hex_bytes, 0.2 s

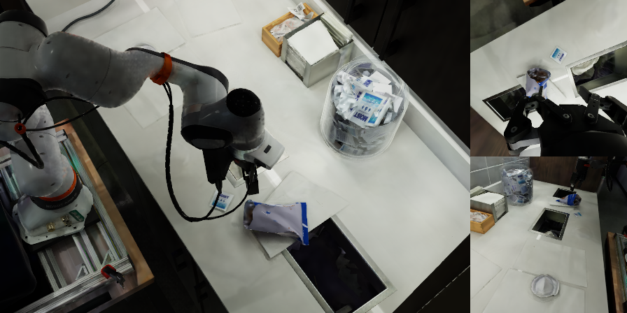R 34 1331 667, 5 100 1, -17 0 98, 88. Camera 1484, 0 88 48, 100 0 0

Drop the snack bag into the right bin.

7606F486A7F88268A3002
